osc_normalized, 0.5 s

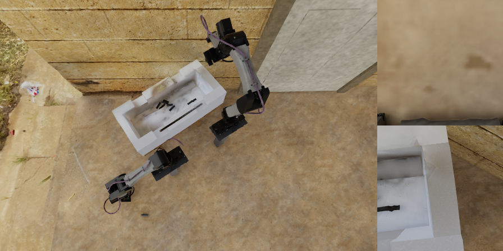R 270 -261 748, 45 -3 -89, -4 -100 1, 87. L 40 586 -2, 9 16 -98, 86 -52 0, 67. Camera -211 201 1585, 27 -17 -95, -54 -84 0

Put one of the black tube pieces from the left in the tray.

[0.000, 0.000, 0.000, 0.000, 0.000, 0.000, -0.95, -0.007, 0.004, 0.000, 0.000, -0.002, 0.006, -0.10]
